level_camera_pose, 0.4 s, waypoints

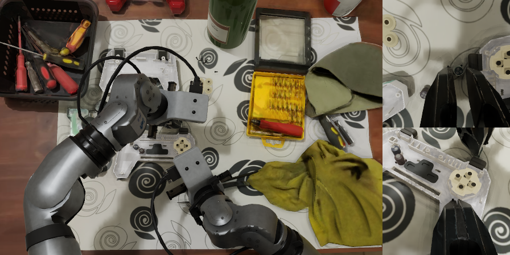R -12 796 96, -37 66 65, 87 1 49, 0. L -24 793 174, 38 92 -4, -11 0 -99, 13. Camera 812, 0 98 20, 100 0 0
R497699274463566565587501549000 L494698294538592496489500401013

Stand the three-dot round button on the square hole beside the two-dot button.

R498699274463567565587500549000 L494698293538592495489499401006
